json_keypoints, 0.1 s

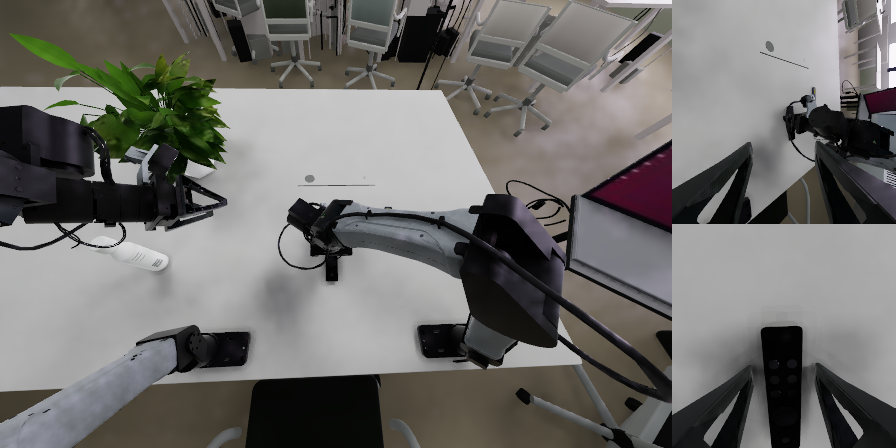R 252 5 14, 19 -1 -98, 0 -100 1, 66. L 262 239 238, 36 -62 -70, -5 -76 65, 65. Camera 61 8 564, 44 -3 -90, -3 -100 2
{"right": {"points": [229.0, 5.7, 131.8, 252.5, 48.0, 13.9, 252.2, -38.1, 14.3]}, "left": {"points": [219.1, 313.8, 322.2, 259.9, 207.0, 266.0, 264.0, 271.9, 210.6]}}

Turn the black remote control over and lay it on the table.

{"right": {"points": [229.9, -2.6, 182.3, 253.8, 40.4, 64.7, 253.4, -45.9, 64.7]}, "left": {"points": [218.9, 313.7, 322.2, 259.7, 206.8, 266.1, 263.8, 272.0, 210.4]}}
